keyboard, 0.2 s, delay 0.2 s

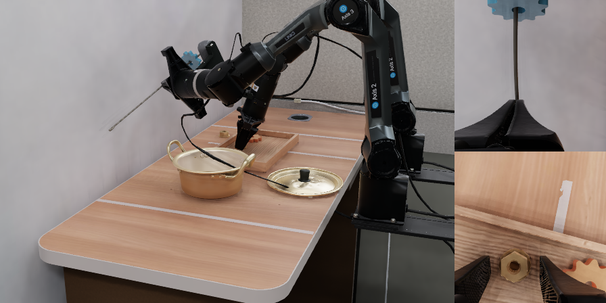R 34 457 1473, -36 93 7, 17 -1 99, 49. L -129 268 1292, -57 15 81, 42 90 13, 3. Camera 484, 0 31 95, 100 0 0

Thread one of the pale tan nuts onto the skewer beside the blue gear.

R> x49 L> x3
